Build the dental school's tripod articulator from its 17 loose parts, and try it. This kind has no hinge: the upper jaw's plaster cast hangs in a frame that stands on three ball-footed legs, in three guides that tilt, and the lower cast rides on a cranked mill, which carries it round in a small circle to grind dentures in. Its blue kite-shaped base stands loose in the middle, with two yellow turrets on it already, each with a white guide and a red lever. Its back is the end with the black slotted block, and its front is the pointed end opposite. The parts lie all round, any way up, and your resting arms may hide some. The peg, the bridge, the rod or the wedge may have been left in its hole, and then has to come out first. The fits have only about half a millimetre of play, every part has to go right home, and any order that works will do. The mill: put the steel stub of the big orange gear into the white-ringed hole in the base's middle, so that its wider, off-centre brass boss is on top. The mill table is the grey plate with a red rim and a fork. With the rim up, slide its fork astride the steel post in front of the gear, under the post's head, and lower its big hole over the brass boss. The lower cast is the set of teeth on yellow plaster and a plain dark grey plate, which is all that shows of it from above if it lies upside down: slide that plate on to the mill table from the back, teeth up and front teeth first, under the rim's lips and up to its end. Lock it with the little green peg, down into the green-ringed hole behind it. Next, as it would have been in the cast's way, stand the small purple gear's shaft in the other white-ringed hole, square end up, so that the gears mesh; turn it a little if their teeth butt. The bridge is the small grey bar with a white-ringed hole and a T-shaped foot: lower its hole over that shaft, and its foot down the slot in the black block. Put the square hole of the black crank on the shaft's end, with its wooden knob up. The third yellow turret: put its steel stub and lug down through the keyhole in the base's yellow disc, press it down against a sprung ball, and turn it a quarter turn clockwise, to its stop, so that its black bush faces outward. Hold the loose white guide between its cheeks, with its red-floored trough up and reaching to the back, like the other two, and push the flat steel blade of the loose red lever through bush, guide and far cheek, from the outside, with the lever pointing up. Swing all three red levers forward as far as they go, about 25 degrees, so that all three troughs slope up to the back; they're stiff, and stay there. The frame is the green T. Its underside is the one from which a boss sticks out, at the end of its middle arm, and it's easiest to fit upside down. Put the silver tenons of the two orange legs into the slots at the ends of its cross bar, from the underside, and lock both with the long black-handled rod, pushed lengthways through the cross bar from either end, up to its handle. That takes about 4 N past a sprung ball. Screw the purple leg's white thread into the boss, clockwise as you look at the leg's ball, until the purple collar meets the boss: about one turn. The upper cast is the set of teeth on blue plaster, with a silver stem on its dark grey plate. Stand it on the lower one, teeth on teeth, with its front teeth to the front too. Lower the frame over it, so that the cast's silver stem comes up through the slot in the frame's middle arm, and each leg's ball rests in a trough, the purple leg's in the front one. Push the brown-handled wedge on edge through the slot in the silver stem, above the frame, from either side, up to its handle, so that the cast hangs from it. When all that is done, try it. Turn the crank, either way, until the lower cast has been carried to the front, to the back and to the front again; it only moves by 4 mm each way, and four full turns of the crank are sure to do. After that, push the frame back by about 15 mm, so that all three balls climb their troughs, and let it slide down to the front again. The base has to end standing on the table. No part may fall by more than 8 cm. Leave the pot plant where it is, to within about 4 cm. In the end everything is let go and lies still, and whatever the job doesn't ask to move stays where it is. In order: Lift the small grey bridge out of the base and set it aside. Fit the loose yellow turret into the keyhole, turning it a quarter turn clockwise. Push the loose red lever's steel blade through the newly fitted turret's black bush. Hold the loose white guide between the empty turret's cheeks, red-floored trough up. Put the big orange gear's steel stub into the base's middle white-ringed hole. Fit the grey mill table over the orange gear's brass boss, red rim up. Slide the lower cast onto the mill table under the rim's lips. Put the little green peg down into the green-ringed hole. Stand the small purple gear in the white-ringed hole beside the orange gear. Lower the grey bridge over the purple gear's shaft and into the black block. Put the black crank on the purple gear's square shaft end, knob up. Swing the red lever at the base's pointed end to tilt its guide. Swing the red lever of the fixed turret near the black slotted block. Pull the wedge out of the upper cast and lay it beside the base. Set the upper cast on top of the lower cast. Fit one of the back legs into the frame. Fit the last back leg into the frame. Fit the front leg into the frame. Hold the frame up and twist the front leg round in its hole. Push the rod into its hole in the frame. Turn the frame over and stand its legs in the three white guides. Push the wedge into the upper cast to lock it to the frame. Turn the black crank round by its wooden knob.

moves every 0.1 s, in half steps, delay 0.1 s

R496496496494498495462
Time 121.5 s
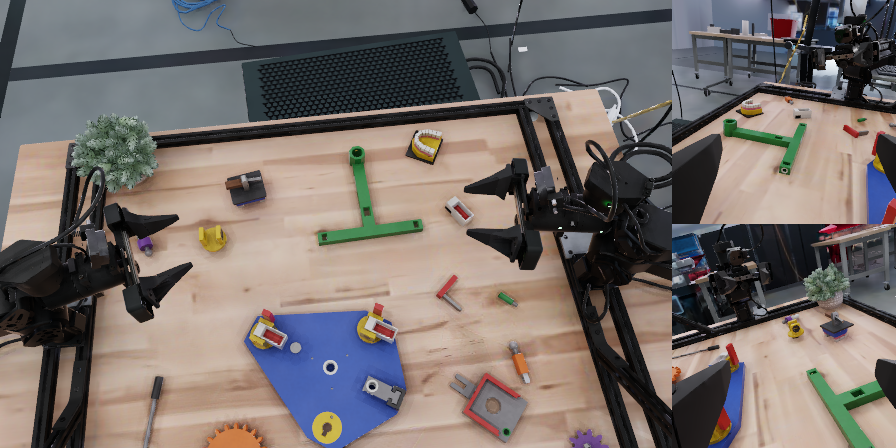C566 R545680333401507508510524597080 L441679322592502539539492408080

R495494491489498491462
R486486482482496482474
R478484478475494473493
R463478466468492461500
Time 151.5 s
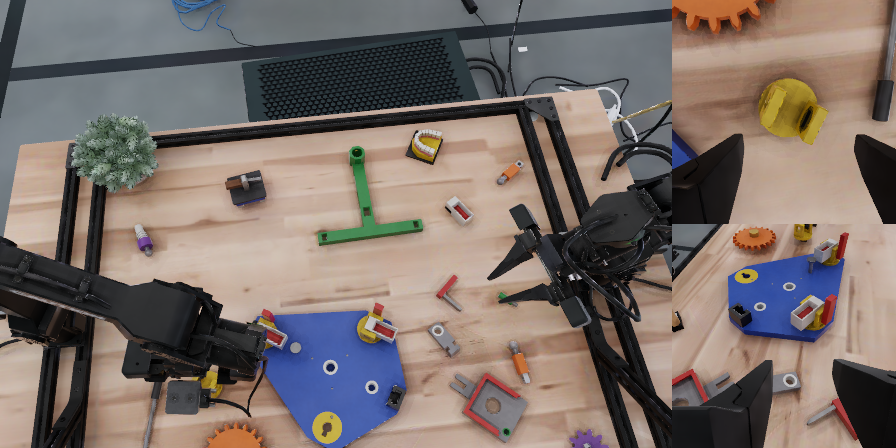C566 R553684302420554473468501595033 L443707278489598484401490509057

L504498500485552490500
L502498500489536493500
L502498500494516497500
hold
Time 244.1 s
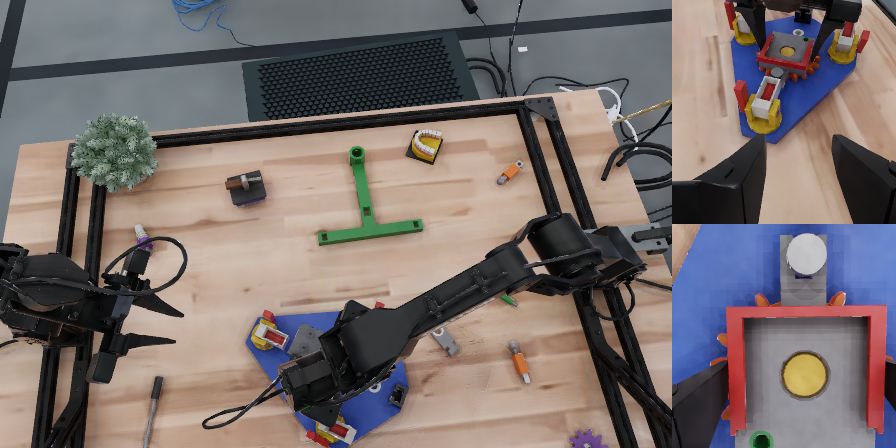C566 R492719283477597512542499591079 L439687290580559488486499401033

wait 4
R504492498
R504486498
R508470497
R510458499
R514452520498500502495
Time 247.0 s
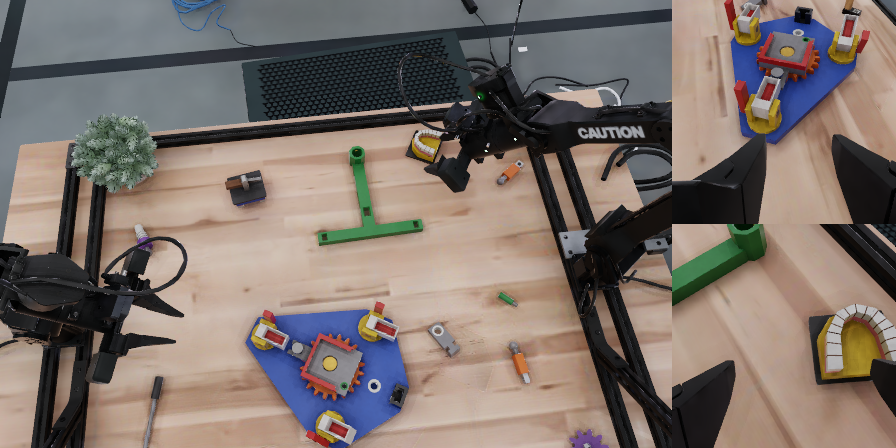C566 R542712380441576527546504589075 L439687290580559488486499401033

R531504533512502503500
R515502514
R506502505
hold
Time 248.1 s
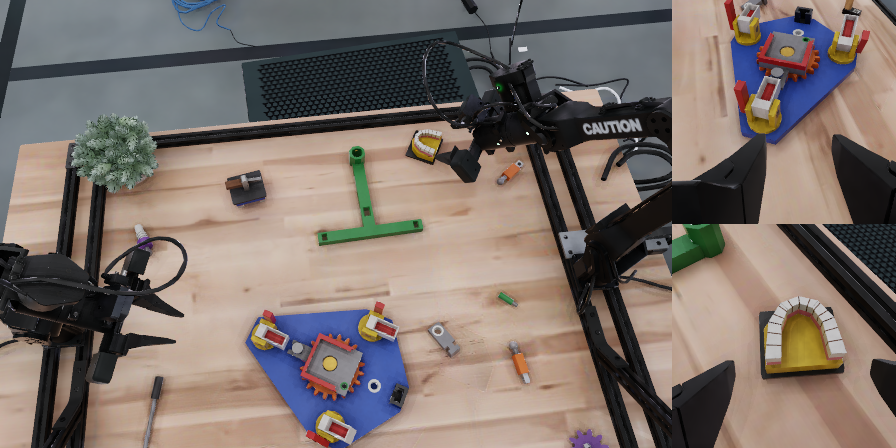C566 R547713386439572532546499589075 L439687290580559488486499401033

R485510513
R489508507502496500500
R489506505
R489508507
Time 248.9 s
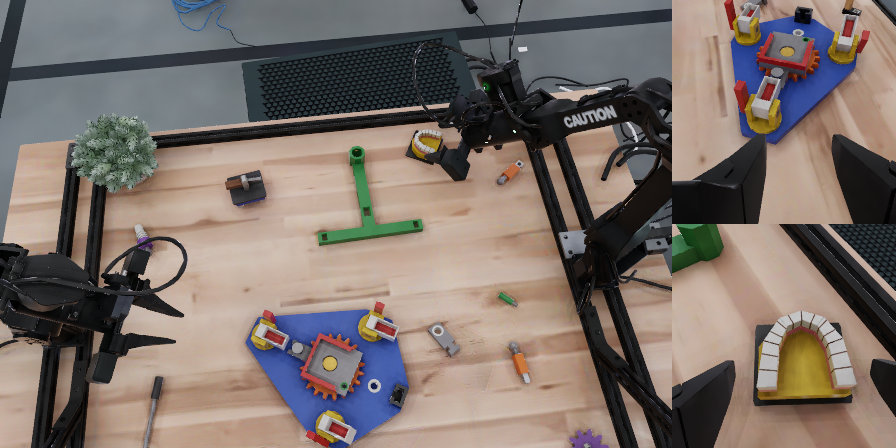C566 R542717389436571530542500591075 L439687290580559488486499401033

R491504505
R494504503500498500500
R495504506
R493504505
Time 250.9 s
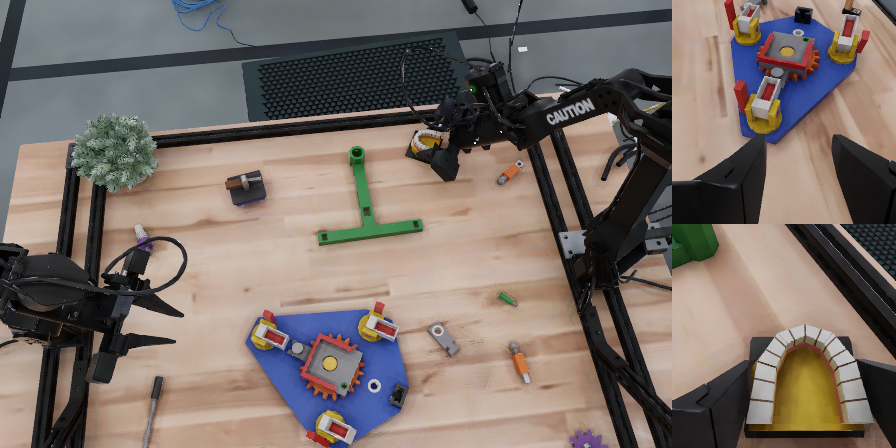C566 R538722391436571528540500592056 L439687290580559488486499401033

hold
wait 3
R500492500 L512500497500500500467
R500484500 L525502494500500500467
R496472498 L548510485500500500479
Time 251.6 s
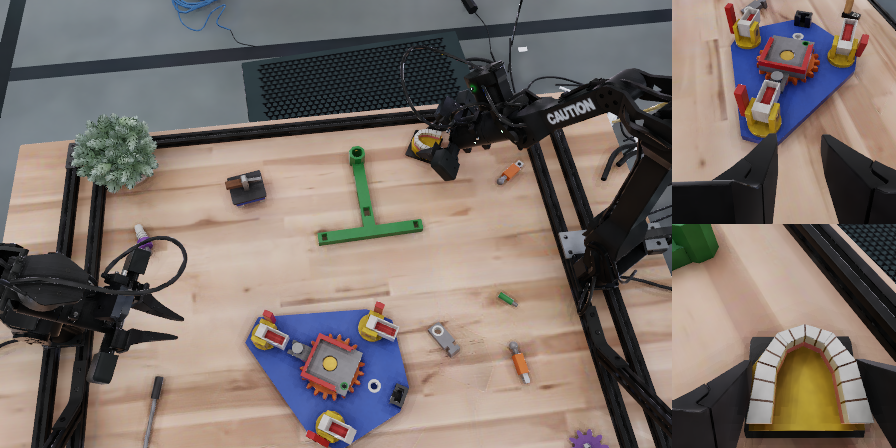C566 R538721391436571528540500592056 L441686290581558488486499401011

R490462495498500500490 L566518481
R470460479494500495490 L585536472500502500500
R453464467491502493490 L594550465
R431476445489502491490 L591568459
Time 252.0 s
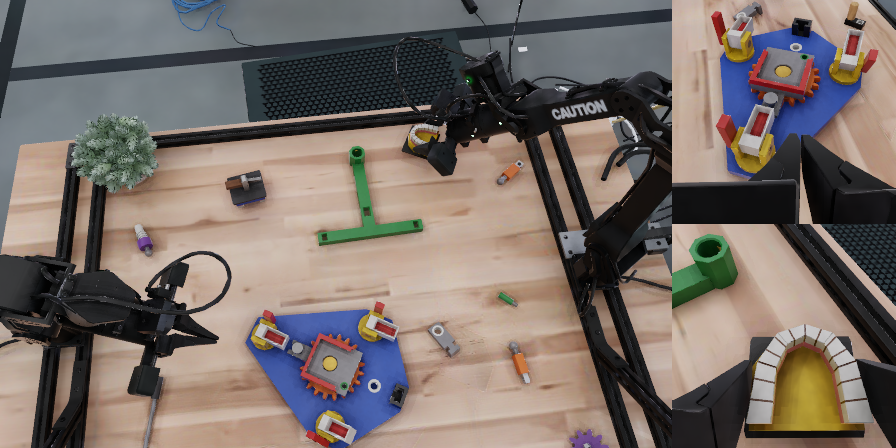C566 R534714388437573526540502592056 L455692285580559488485499401000

R419486429489502489490 L583578458500502498500
R415490411489502487490 L562586464
R415490403491502487490 L547586469
R424490396495504489490 L528574477
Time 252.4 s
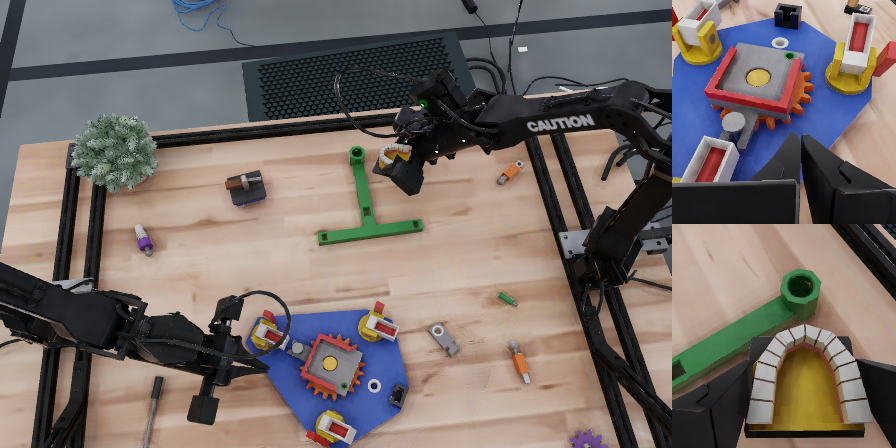C566 R518711373444580521541505591056 L470708278580559487484500401000

R430488392497504492490 L516560485
R441484386499504492490 L507538495
R448482382501502494490 L500524498
R458478379504502496490 L498510500
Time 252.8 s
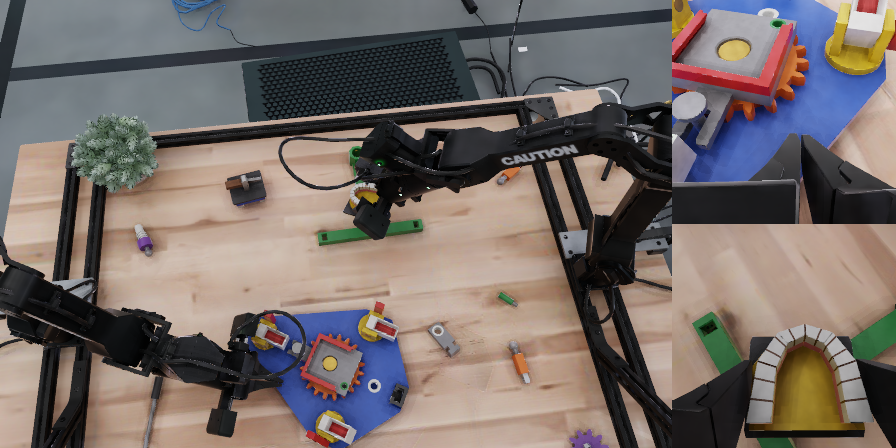C566 R505708351449584521543503590056 L473718275580559487484500401000

R464478378 L498506500
R474474375506502501490
R482474376506502503490
R492470377507502507490
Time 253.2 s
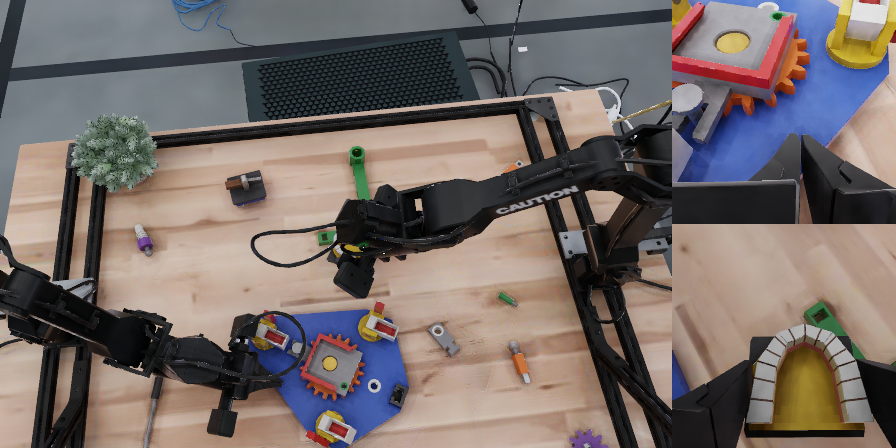C566 R499704326450583525544499590056 L473719275580559487484500401000

R499468373507500509490
R507466374507498511490
R513464375505498513490
R520470383505498513490
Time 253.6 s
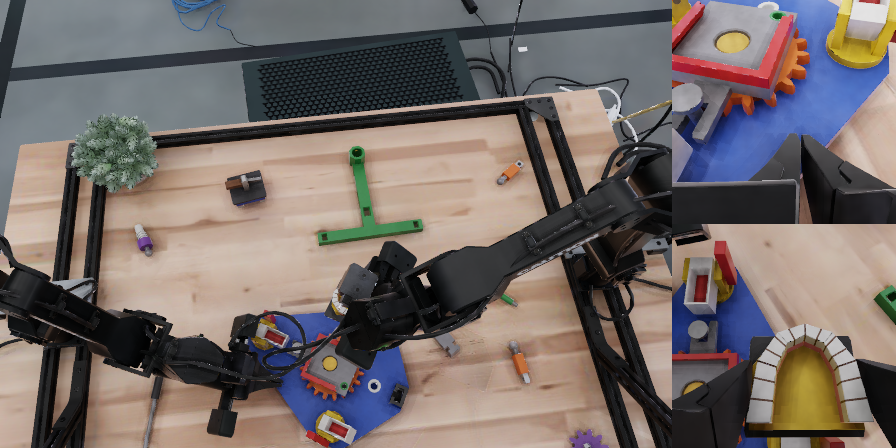C566 R499697300445578529543497590056 L473719275580559487484500401000

R525476390503498514490
R523508410503498512490
R517534431501498510490
R510562463
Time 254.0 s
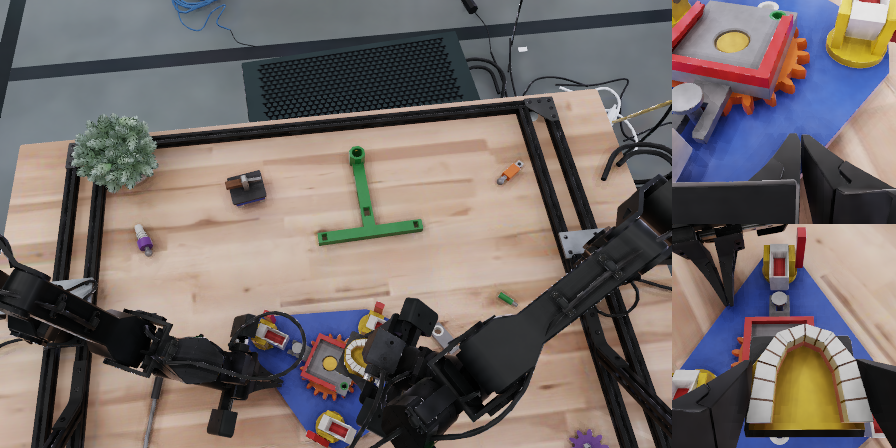C566 R503696280438572530542499591056 L473719275580559487484500401000

R508572483
R504560496
R504544500
R502520502
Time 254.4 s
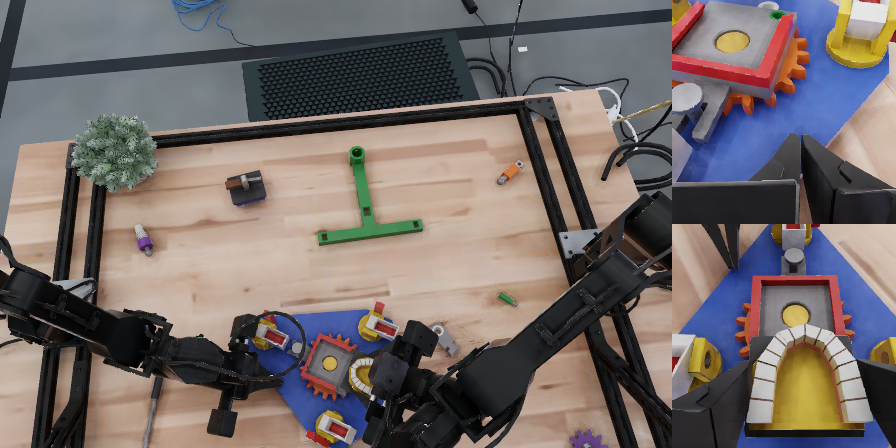C566 R505708277437572529542500591056 L473719275580559487484500401000

R502506502
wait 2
L500502500500502500500
L500512502
L502516502
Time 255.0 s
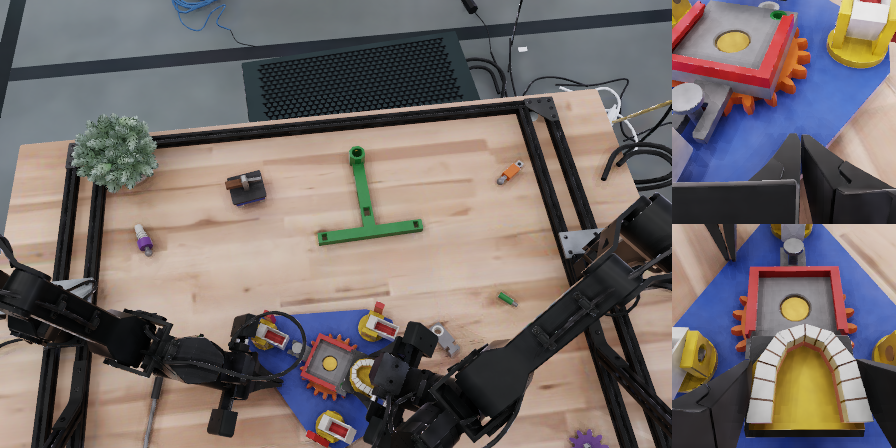C566 R505710277437572529542500591056 L473719275580559487484500401000

L500516500
L500514498
L498514498
L498510500
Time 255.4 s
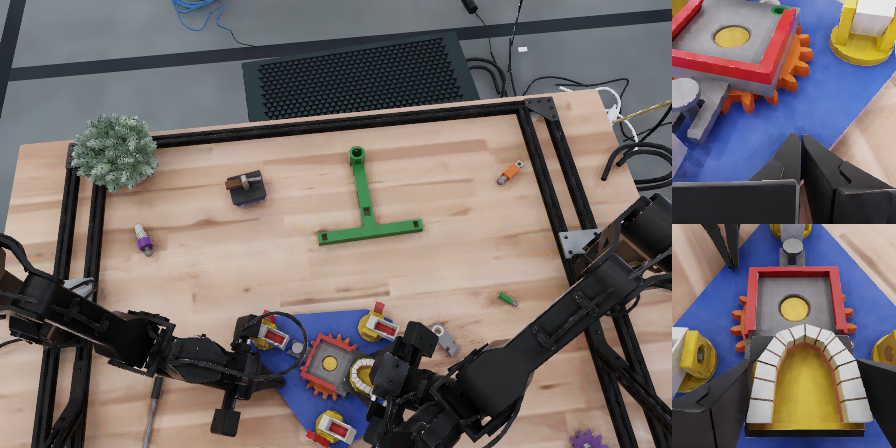C566 R505710277437572530542499591056 L474721275581557487484499401000

L496510500
L496510500
L496508500
L494510501
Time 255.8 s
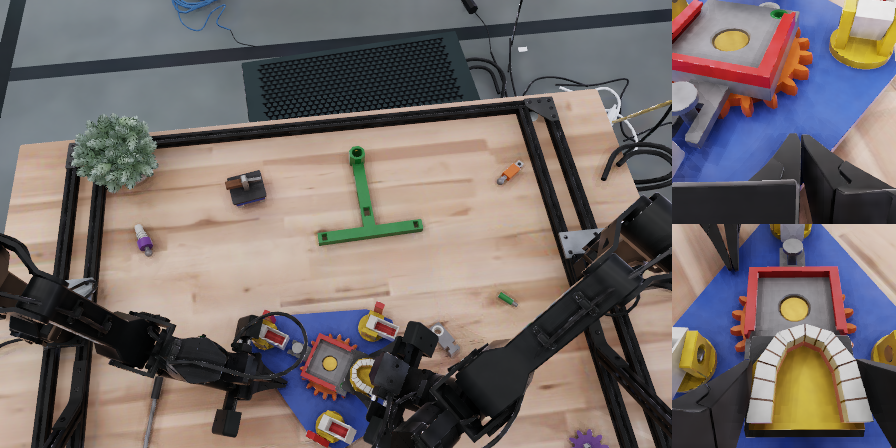C566 R505710277437572530542499591056 L475721275581556487484499401000

L496508502
L494510499
L494510501
L494508501
L494510501
L494510499
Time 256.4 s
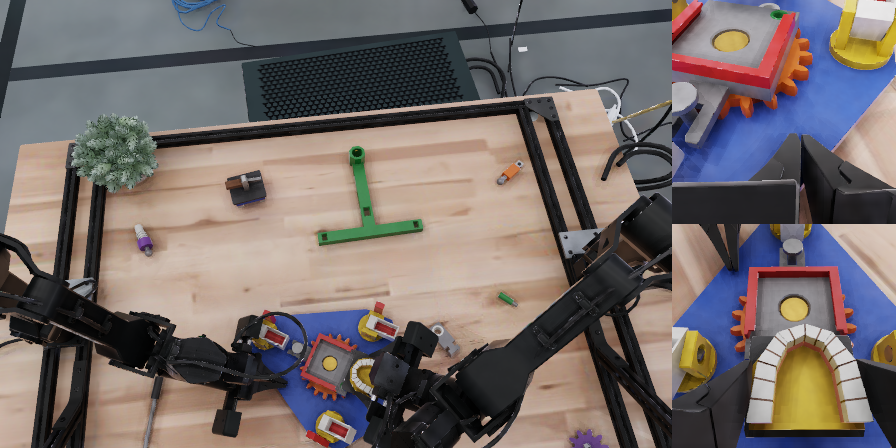C566 R505710277437572530542499591056 L475721275582556486484499401000

L494510499
L496510500
L494510501
L496508502
L494508501
R498500498500500502490 L494510501
R498504500 L494510499
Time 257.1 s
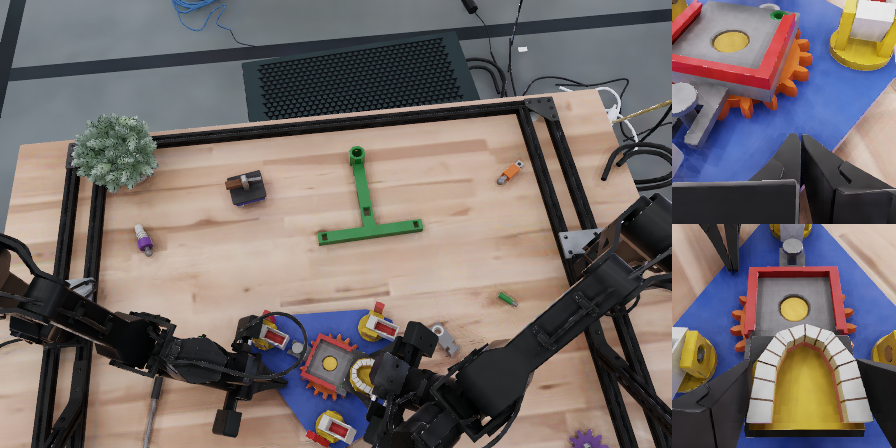C566 R505710277437571530542499591056 L475721275582556486484499401000

R498508500 L494510499
R498512500 L494510501
R498510500 L494508501
R498510500 L494510501
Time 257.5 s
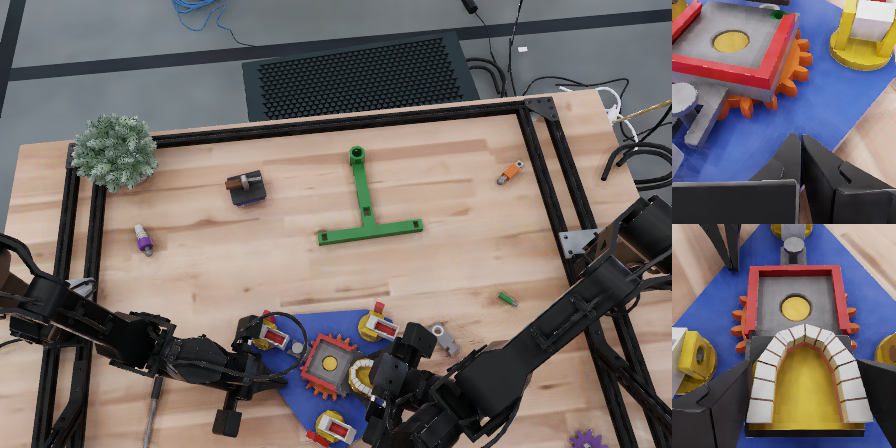C566 R505711277436571530542500591056 L475721275582556486484499401000

R496508500 L494510501
R494508501 L494510499
R494506501 L494510499
R492504503 L494508501
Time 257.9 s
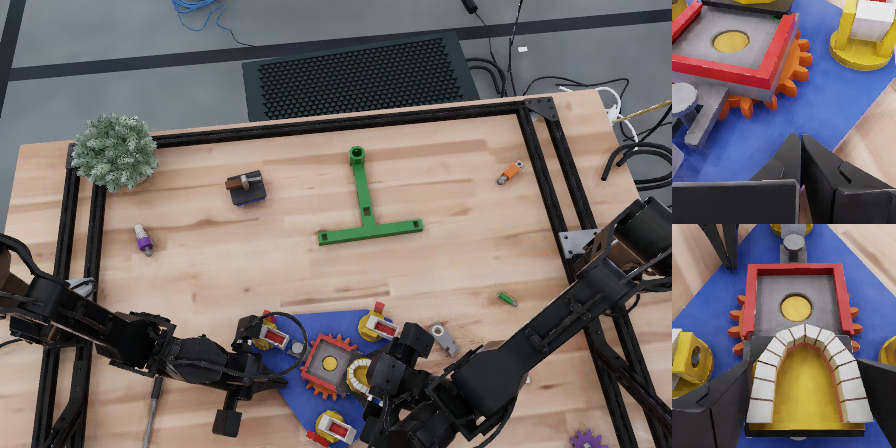C566 R504712278436571530542500591056 L475721275582556486484499401000

R492502503 L494508501
R492502501 L494510501
R492502501 L494510501
R492500503 L494510501
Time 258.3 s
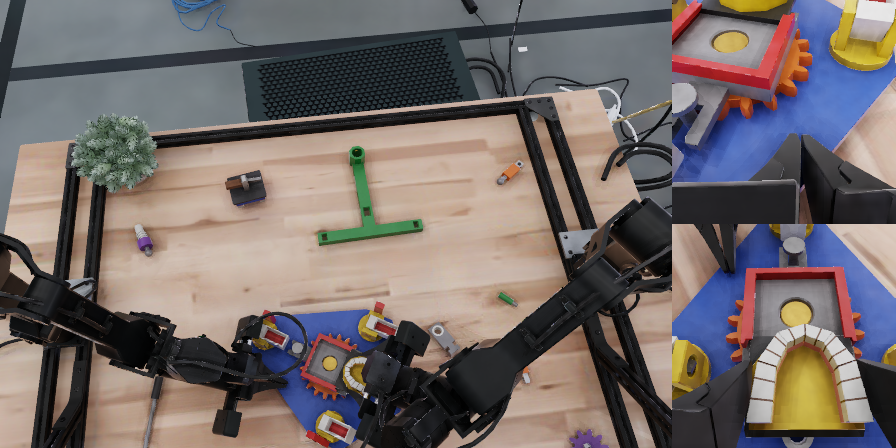C566 R502713278436571530542500591056 L475721275582556486484499401000

R492500503 L494510499
R492502503 L494510499
R492500501 L494510501
R494500501 L494510501
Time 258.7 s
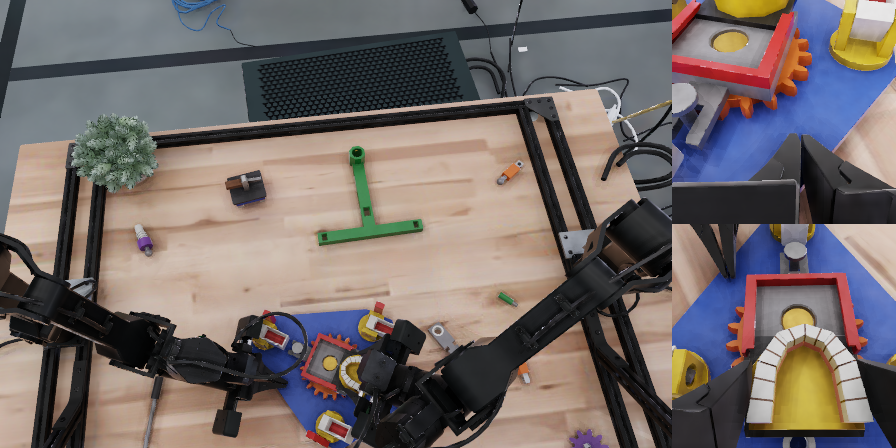C566 R501713279436571530542500591056 L475721275582556486484499401000

R494500503 L494510501
R492500503 L494510501
R490500503 L494510499
R494502501 L494510499
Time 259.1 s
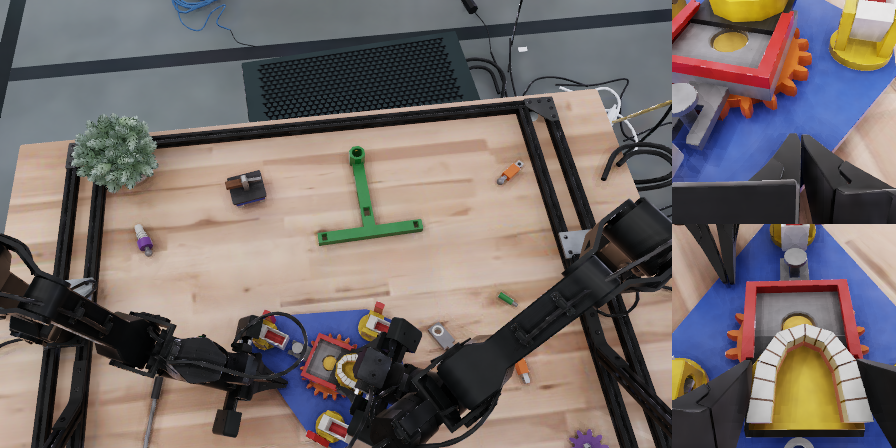C566 R499713279436571529542500591056 L475721275582556486484499401000

R494500501 L494510501
R494500501 L494508501
R492500503 L494510501
R490500503 L494508499
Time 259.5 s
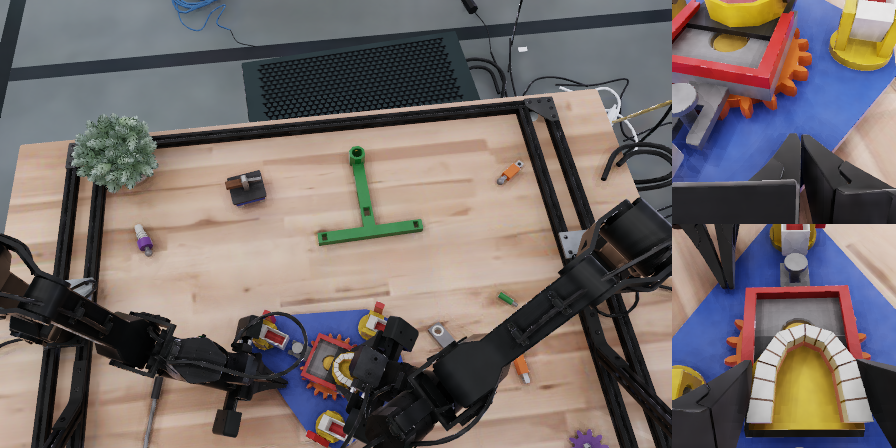C566 R498713280436571529542500591056 L475721275582556486484499401000

R494500501 L494508499
R494500501 L494508501
R494500501 L494510501
R490500503 L494512501
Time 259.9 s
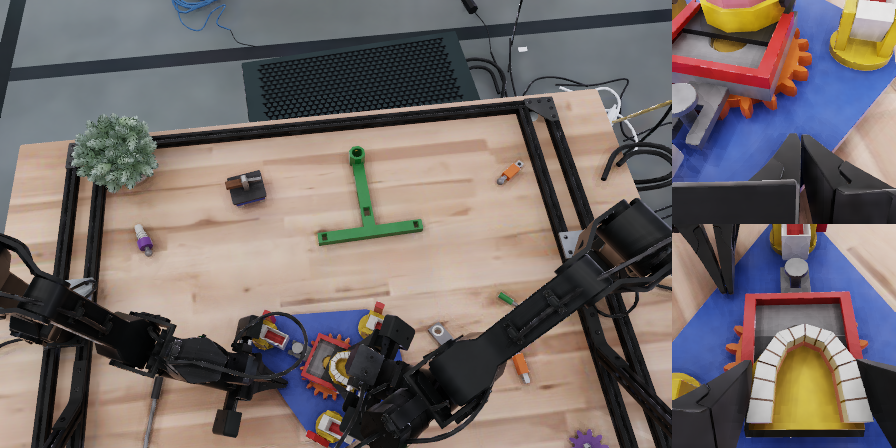C566 R497713281436571529542500591056 L475721275582556486484499401000

R490498503 L494512501
R494500501 L494510499
R494500501 L492510499
R492500503 L494510501
